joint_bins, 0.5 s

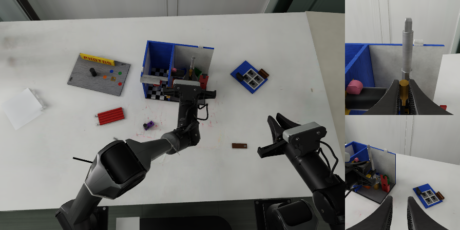R joints 16 32 -35 1 29 -2, 223 -231 304, 89 26 -37, 28 -96 1, 16. L joints -58 124 -72 -62 -57 33, 436 -39 162, 98 -11 -14, -12 -99 0, 9. Camera 4 38 957, 35 -2 -94, -3 -100 1

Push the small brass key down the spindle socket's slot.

128 128 128 128 128 128 42 128 131 129 129 126 125 0
